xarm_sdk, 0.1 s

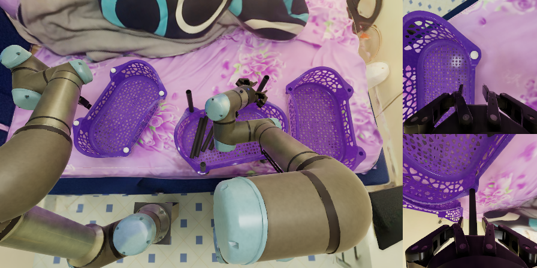R 551 -202 196, 55 -60 -58, 74 68 0, 50. L 494 565 119, -6 -11 -99, 42 90 -13, 50. Camera 149 14 933, 26 2 -96, 3 -100 -1
right.set_servo_cartesian([550.8, -202.1, 195.7, -179.9, 54.9, 132.7])
right.set_gripper_position(485)
left.set_servo_cartesian([494.3, 564.9, 118.6, -172.8, -0.4, 155.0])
left.set_gripper_position(489)

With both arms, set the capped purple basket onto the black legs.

right.set_servo_cartesian([532.2, -182.7, 220.6, -180.0, 55.0, 132.6])
right.set_gripper_position(481)
left.set_servo_cartesian([494.2, 564.8, 118.7, -172.7, -0.5, 155.0])
left.set_gripper_position(484)
